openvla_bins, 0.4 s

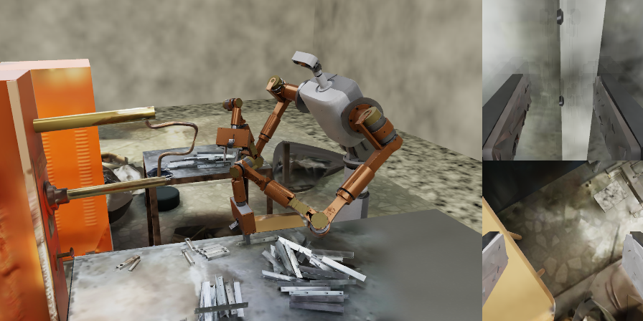R -50 -1 2019, -12 98 -12, -96 -9 25, 50. L 21 297 1601, 14 91 38, -30 -33 90, 26. Camera 855, 0 -94 -34

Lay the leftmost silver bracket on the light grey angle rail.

128 128 128 128 128 128 153 105 102 99 116 108 152 103
